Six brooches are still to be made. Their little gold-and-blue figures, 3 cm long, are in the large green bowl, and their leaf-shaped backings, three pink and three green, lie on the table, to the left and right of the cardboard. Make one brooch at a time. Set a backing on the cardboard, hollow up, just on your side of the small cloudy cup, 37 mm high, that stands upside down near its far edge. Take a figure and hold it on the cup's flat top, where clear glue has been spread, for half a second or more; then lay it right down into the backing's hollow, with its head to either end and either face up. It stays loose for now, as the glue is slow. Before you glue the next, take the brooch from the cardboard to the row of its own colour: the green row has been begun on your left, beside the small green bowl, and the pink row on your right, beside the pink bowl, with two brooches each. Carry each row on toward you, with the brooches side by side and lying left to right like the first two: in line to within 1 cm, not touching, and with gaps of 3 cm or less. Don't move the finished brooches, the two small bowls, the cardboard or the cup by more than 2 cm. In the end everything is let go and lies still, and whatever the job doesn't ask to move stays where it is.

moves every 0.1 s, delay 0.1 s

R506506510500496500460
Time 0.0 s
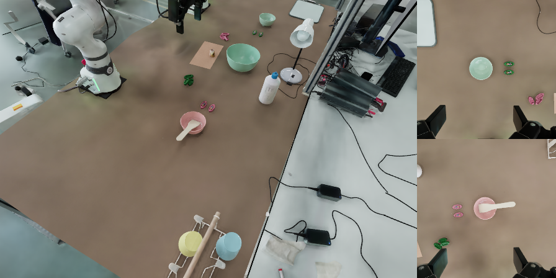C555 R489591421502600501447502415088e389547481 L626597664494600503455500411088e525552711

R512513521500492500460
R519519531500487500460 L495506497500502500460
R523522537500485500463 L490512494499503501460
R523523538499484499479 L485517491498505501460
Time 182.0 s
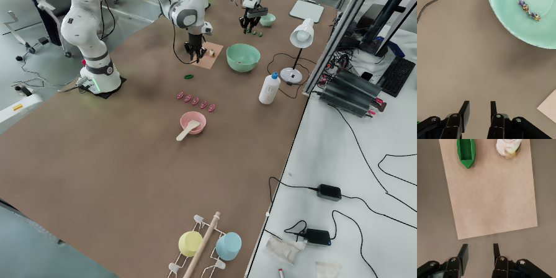C555 R492708541500600499588499453037e421560498 L573689593502600502406503466031e526562684

R491491479499515499500 L498500451501480498500
R492491478498518498500 L499502448502479498500
R493492479498518498500 L501504451502480498500
R493492479498518497500 L502506448501480498500
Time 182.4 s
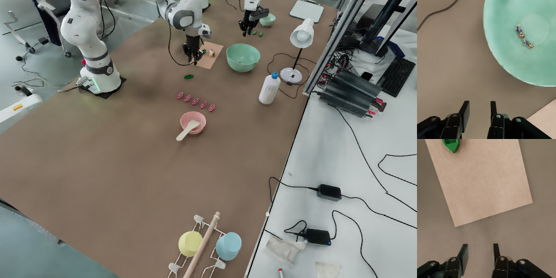C555 R489708535500600497580498440037e417557497 L570686582502600503414504449031e525566678

R492492479497519497500 L503508447501479498500
R493491481497517497500 L503508450501480498500
R493491480497517497500 L502509448501479498500
R494490479497518497500 L501510445501478498500
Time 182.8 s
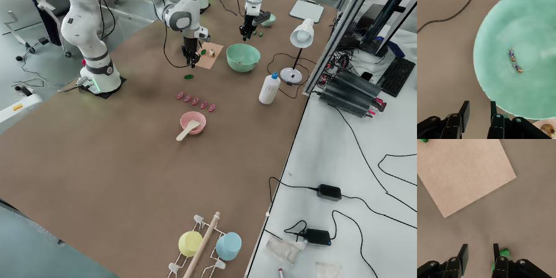C555 R486707529501600495567495426037e414556497 L569686569503600504424505435031e526574670

R495491479497517497500 L501510448501480498500
R495491479496517497500 L502521450501482498500
R495491479496517497500 L502532452501485498500
R495492481496515497500 L503537458500487498500
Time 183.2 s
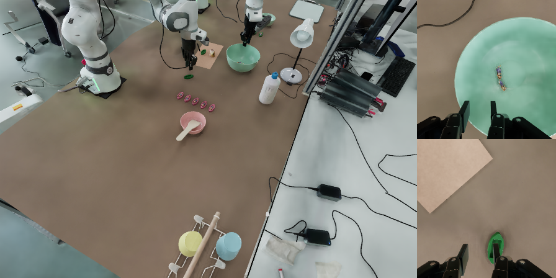C555 R484707522501600492551493414037e412554496 L567687557502600505436506423031e526584661

R496493484497511497500 L504541468500490498500
R497494488497508497500 L504539478500493498500
R499494491498505498500 L504534486500495498500
R500495493498504498500 L504528489500496498500
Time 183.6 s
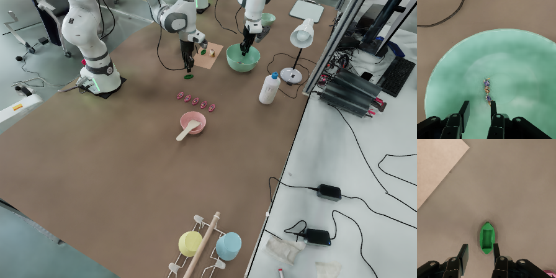C555 R482707518501599489540490409037e410553496 L567698550502600506442506419031e527597654

R501494495499503498500 L504522490499496498500
R502494496 L503515490499496497500
R502496498 L503514490499496497500
R502497498 L503514490499497497500
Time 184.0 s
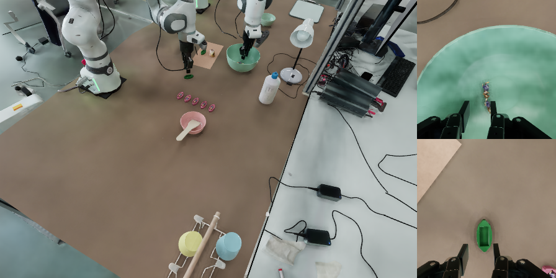C555 R482707517501599489536489407037e410553496 L567703550501600507442506419031e527601653

R502499498 L503516490499497497500
R503500498 L503517490498497497500
R503501499 L504518490498497497500
R504502499 L504517491498497497500
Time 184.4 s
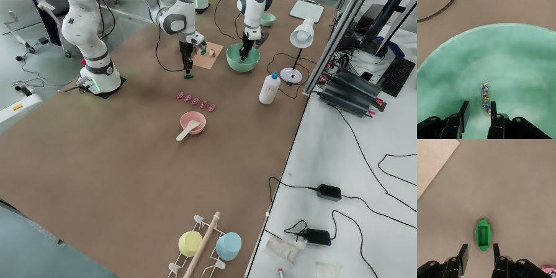C555 R481707516501599489536489407037e410553496 L567705550501600507442506419031e527602653

R504501500 L503514492499497497500
R504501501 L503511492499497497500
R504501501 L503508491499497497500
R504501501 L503507491499497497500
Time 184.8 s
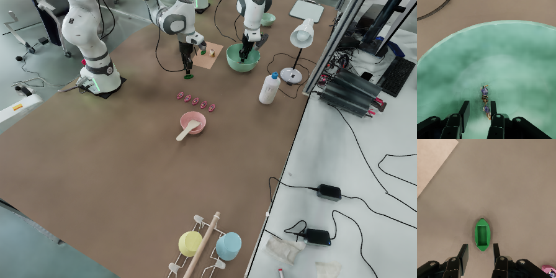C555 R481707516502599489536489407037e410553496 L567707550501600507442506419031e527603652

R504501501 L503507491499497497500
R504501501 L502507492499497497500
R503501501 L501506494
R503501501 L501504496
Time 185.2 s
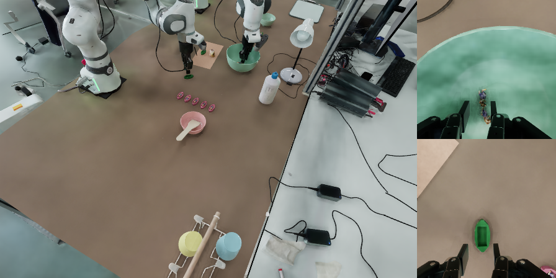C555 R482707516502599488536488408037e410553496 L568708548503600507444507417031e527605651

R503501500 L502501499
R503501500 L502498500
R503501501 L502498501
R502501501 L500498502
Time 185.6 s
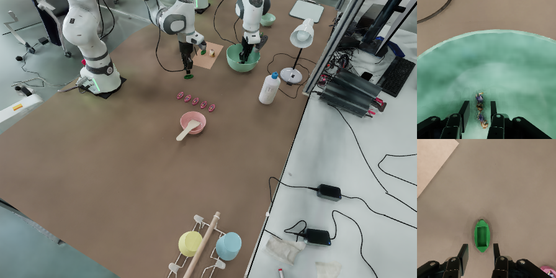C555 R482707516503599488536488408037e410553496 L568709547504600506445507417031e526606651

R502501501 L499499502
L499499503
L499499503
L499499503
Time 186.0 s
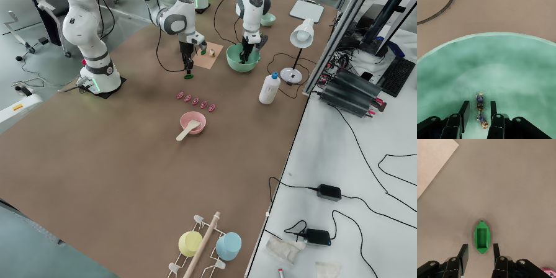C555 R482708516503599488536488408037e410553496 L568709547504600506445507417031e526606651

L499499503
L499499503
L499499503
L499499503
L499499503
L498499502
L498499502
L498499502
L498499502
L499499501
L499499501
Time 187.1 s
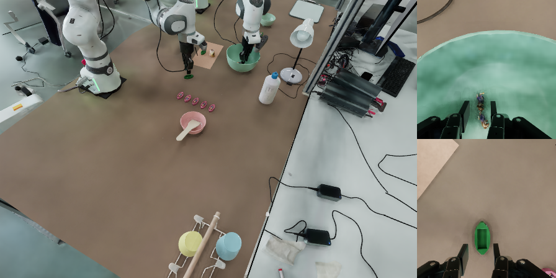C555 R483708516502599488536488408037e410554496 L568709547504600506445507417031e526606651

hold
hold
hold
hold
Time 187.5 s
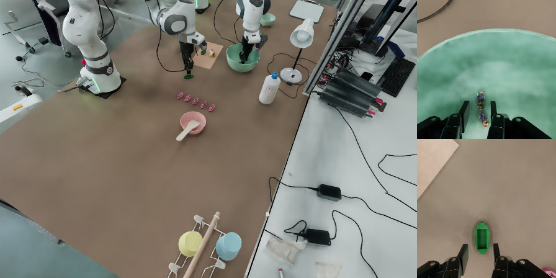C555 R483708516502599488536488408037e410554496 L568709547503600506445507417031e526606651

hold
L501504500500501500493
L501508501500502500493
L501511501500503500493
L502511500499503500500
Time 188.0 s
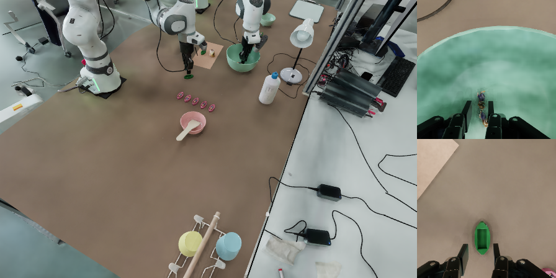C555 R483708516502599488536488408037e410554496 L568710548503600507445507417024e526606651

L503512498499503500500
L503513497498503499500
L504513496498503499500
L503512495
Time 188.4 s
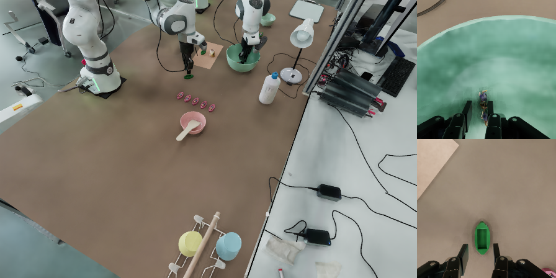C555 R483708516502599488536488408037e410554496 L567712549503600507444508417024e527606651

L504510495
L504508494
L504507493
L504506493
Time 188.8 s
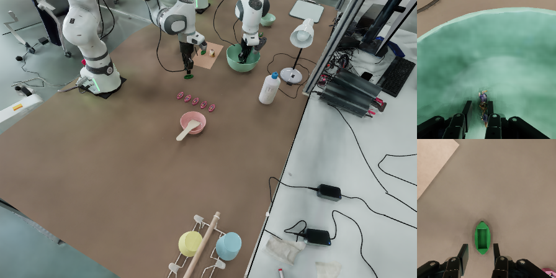C555 R482708516502599488536488408037e410554496 L567713550503600507444507418024e527606651

L504506493
L504506494
L504505496
L504503497
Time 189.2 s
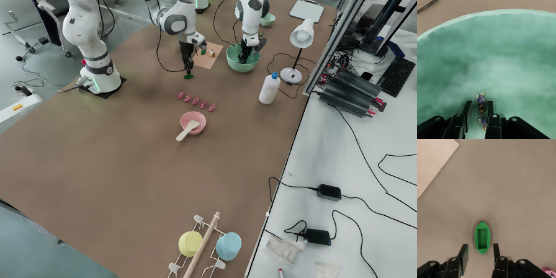C555 R482708516502599488536488408037e410554496 L567714549503600506443507418024e527606651

L503501497
L503501498
L503501498
L503501499
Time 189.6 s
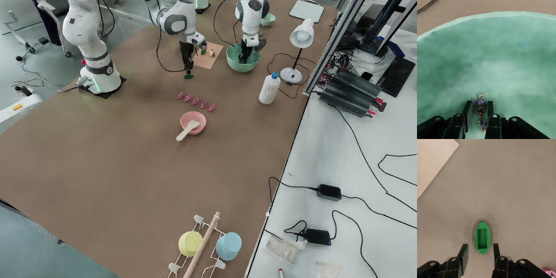C555 R482708516502599488536488408037e410554496 L568714548503600505442506418024e527607651

L502501500
hold
hold
L500501502
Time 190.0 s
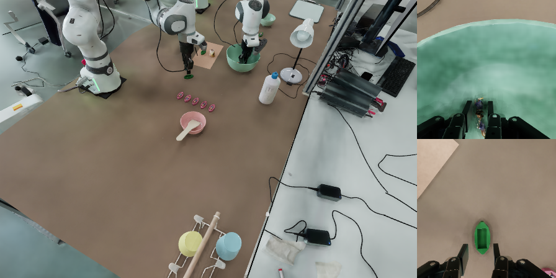C555 R482708516502599488536488408037e410554496 L568714547504600505442506419024e527608651

L500501502
L500501502
L500502502
L500502502
L500502502
L500502502
L500502502
L500502502501499500476
L500502502501499500476
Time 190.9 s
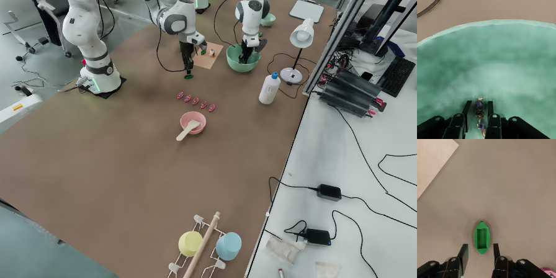C555 R482708516502599488536488408037e410553496 L568714547504600505442506419024e527608651

L500502502501499500476
L499501500500499500489
L499501500500499500489
L499501500500499500489
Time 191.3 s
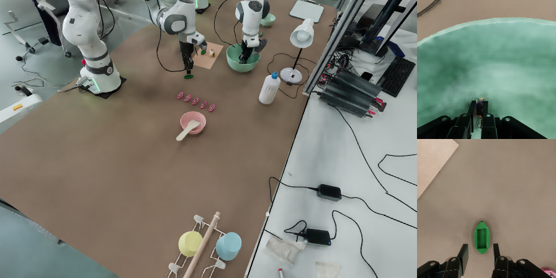C555 R482708516502599488536488408037e410553496 L569715548504600506442507419011e527608651

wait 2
L499488500
L498475499
L495462500500507501490
L493450501499514501490
L489442503499521501490
L487440506500525502490
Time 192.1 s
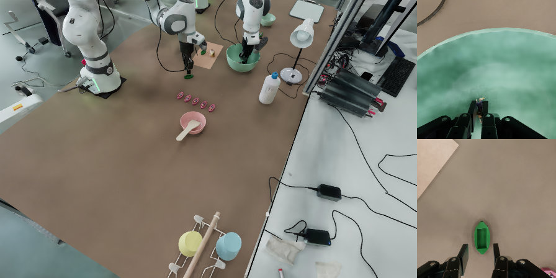C555 R482708516502599488536488408037e410553496 L569709547504600505437507423011e527606651

L483442512500527502490
L480445515500528502490
L472455520500528502490
L464464525501528502490
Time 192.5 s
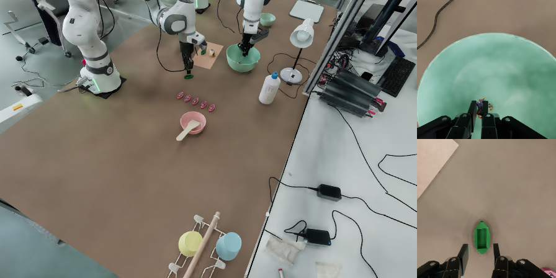C555 R482708516502599488536488408037e410553496 L566695546504600503420505441011e526597654

L457475529501529502490
L453484530500529502490
L452489530499529502490
L453491531498529502490
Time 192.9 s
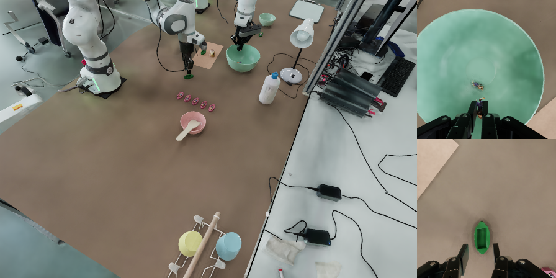C555 R482708516502599488536488408037e410553496 L556690550502600504406504465011e524587659

L454490532498529501490
L455489533498528501490
L455489534498528500490
L455489533498529500490
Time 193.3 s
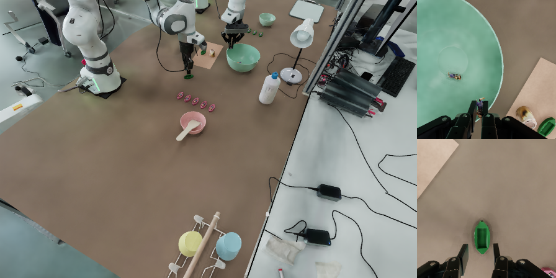C555 R482708516502599488536488408037e410553496 L543691556501600503400501492011e522579663

L456491533498529500490
L457492533498529501490
L460498532498528501490
L462504531498528500490
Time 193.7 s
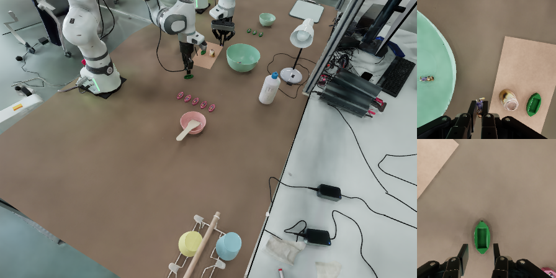C555 R482708516502599488536488408037e410553496 L531692561499600503402499519011e520573667

L474502526498520500490
L481508522498512499490
L487510519498506499490
L490511517498504499490
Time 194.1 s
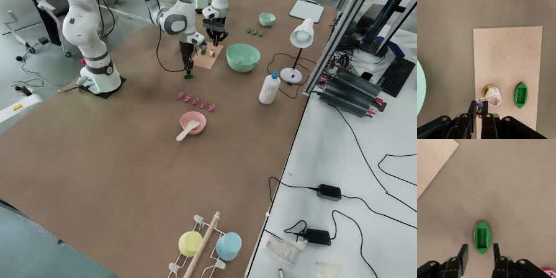C555 R482708516502599488536488408037e410553496 L523696566499600503407498536011e519571669

L490511514498503499490
L491510512498503499490
L493505509498502499490
L494505507
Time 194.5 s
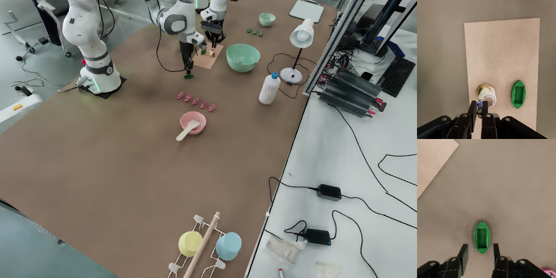C555 R482708516502599488536488408037e410553496 L521701568499600502408498538011e519571669

L496504506
L496505505
L496506505
L496507505
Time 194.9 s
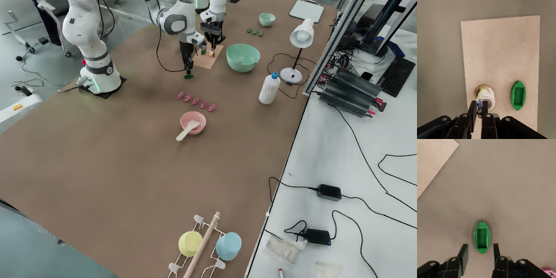C555 R482708516502599488536488408037e410553496 L521703569499600502408498539011e520572668

L496506505
L496502505
L496499505
L497497505
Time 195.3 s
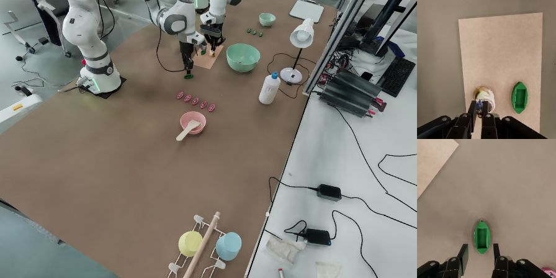C555 R482708516502599488536488408037e410553496 L521706569498600502408497539011e520573667

L497496505
L497496505
L497496506
L498495506
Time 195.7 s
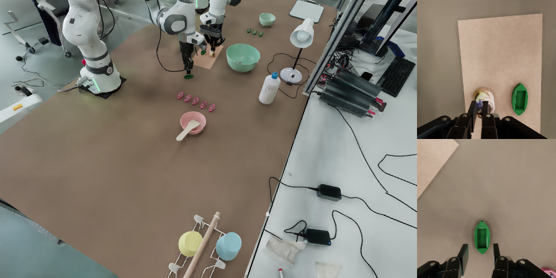C555 R482708516502599488536488408037e410553496 L520706569498600501408498540011e520573667

L499493505
L500494504
L501495503
L501498501
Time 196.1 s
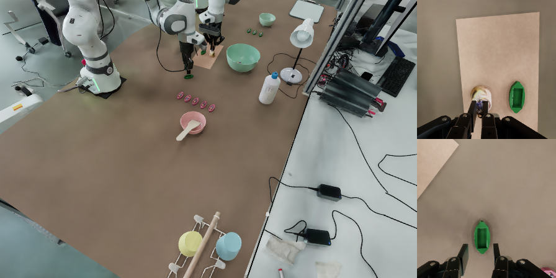C555 R482708516502599488536488408037e410553496 L520705570500600501408499540011e519572668

hold
L500502499
L499502499
L499502499
L499502498
L499502498
L499502498
L499502498
L499502498
L499502498
L499502498
L499502498
L499501498
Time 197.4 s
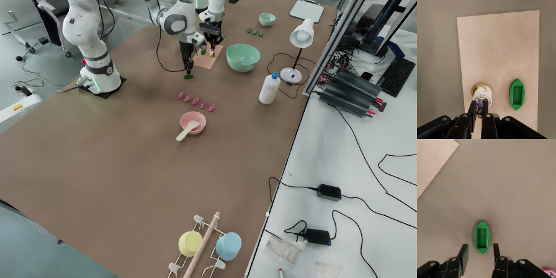C555 R482708516502599488536488408037e410553496 L520704570500600501408500539011e519571669

L499501498
L500500497
L500500497
L500499498
L500501498
L500502498
L500503499
L500504499
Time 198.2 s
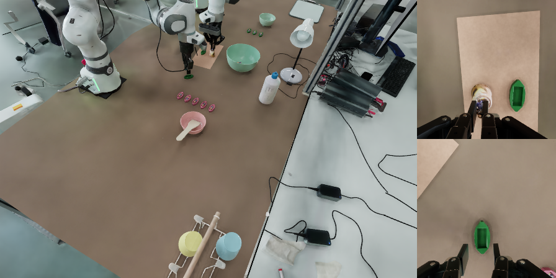C555 R482708516502599488536488408037e410553496 L520705570500600501408500539011e519572669

L500504499
L500504500
L500504500
L501504500
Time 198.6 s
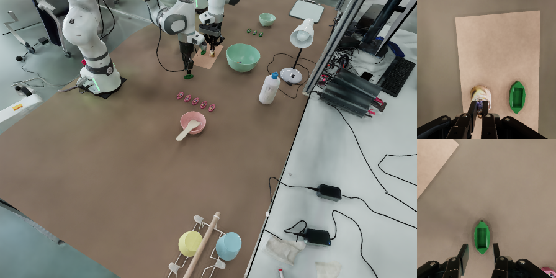C555 R482708516502599488536488408037e410553496 L519706570499600501408499539011e519572668

L501503500
L501503500
L501503500
L501503500
L501503500
L501503500
L501503500
L501502500
L501502500
L501502500
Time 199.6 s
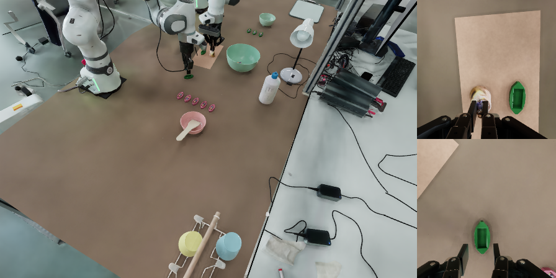C555 R482708516502599488536488408037e410553496 L519706570500600500408499540011e519572668

L501502500
L501502500
L501502500
L501502501
L501499501
L501496501
L501493501
L501490501
L501487501
L501484501
L498482503
L495481505
L483482512
L473484517
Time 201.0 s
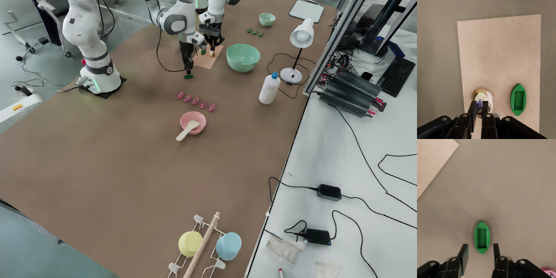C555 R482708516502599488536488408037e410553496 L519706569500600500408500540011e519572668

L465489523
L464492527501499499490
L469494527
L480491524
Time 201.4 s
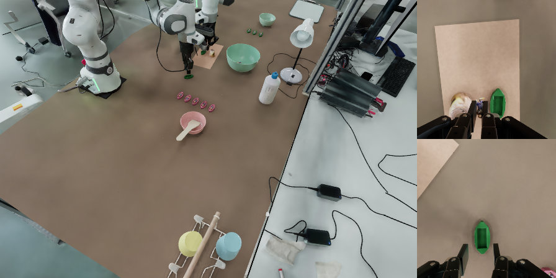C555 R482708516502599488536488408037e410553496 L509707571499600501408498539011e516572667

L492495519
L500497515
L503499513
L504500511
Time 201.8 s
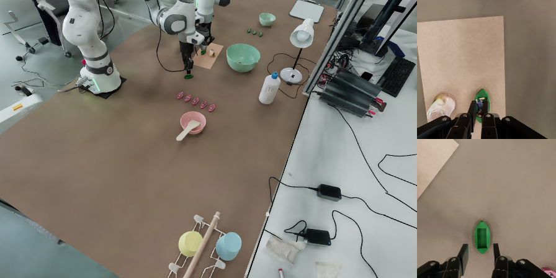C555 R482708516502599488536488408037e410553496 L505709574499600501408499539011e515571667

L503499510
L502500508
L501502507
L500501507
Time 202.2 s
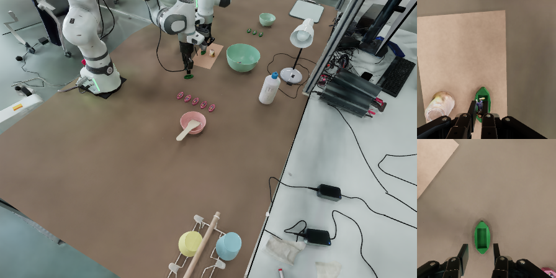C555 R482708516502599488536488408037e410553496 L506711575499600501408499539011e515571667

L500501507
L501501506
L501499506
L501497506
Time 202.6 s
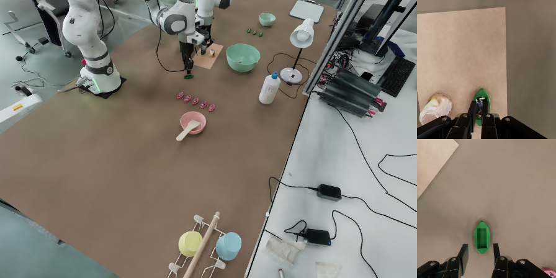C555 R482708516502599488536488408037e410553496 L505713575499600501408499539011e515572666

L501495505
L501493505
L502493505
L502493505
L502493506
L502493506
L502493505
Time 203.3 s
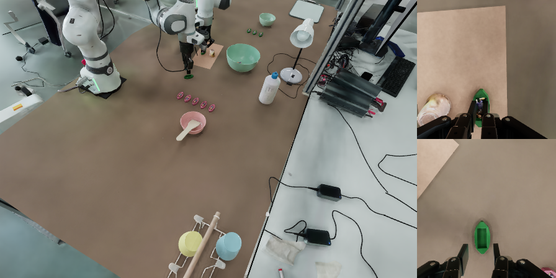C555 R482708516502599488536488408037e410553496 L505714575499600501408499539011e515572666

L501495504
L501497502
hold
hold
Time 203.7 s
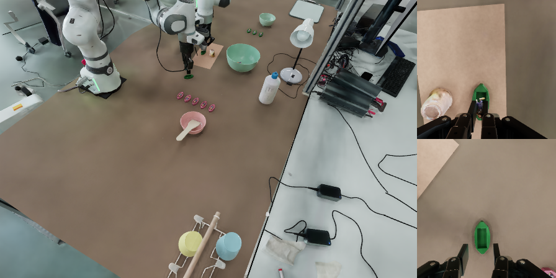C555 R482708516502599488536488408037e410553496 L506712576500600500408500539011e514571668

L500502499
L499502499
L499502499
L499502499
L499502499
L499502499
L499502499
L499502499
L499502499
L499502499
L499502499
L499502499
L499501498
L500500498
